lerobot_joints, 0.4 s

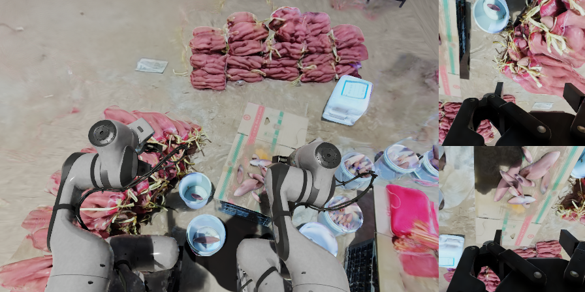R joints -6 -59 -9 -161 -3 125 -6, 344 -300 728, 42 1 -91, 10 99 5, 89. L joints 1 -58 5 -154 2 121 5, 357 261 772, 43 0 -91, 3 100 1, 89. Camera -106 -26 1547, 54 0 -84, 4 -100 2
{"right_j1.pos": -6.1, "right_j2.pos": -59.4, "right_j3.pos": -8.7, "right_j4.pos": -160.6, "right_j5.pos": -2.5, "right_j6.pos": 125.4, "right_j7.pos": -5.7, "right_grip.pos": 100, "left_j1.pos": 1.4, "left_j2.pos": -58.1, "left_j3.pos": 4.6, "left_j4.pos": -154.4, "left_j5.pos": 2.4, "left_j6.pos": 121.4, "left_j7.pos": 4.5, "left_grip.pos": 100}

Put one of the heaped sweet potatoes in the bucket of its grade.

{"right_j1.pos": -10.4, "right_j2.pos": -49.4, "right_j3.pos": -9.2, "right_j4.pos": -154.7, "right_j5.pos": -3.8, "right_j6.pos": 123.2, "right_j7.pos": -2.3, "right_grip.pos": 100, "left_j1.pos": -0.5, "left_j2.pos": -43.7, "left_j3.pos": -0.4, "left_j4.pos": -137.6, "left_j5.pos": -0.2, "left_j6.pos": 110.6, "left_j7.pos": -1.2, "left_grip.pos": 100}
